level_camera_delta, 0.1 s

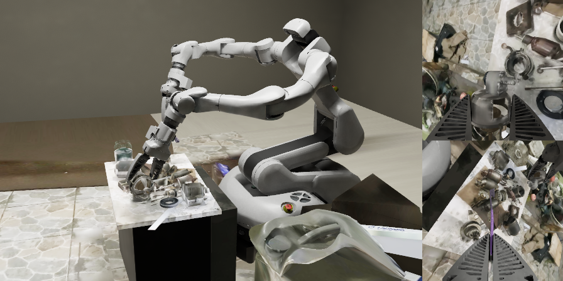R -208 605 1931, -22 85 -48, -60 -51 -62, 5. L -267 708 1492, -48 86 -18, 75 51 43, 83. Camera 823, 0 34 94, 100 0 0

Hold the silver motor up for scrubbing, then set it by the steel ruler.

R510528527496512484495 L495505485499499501459
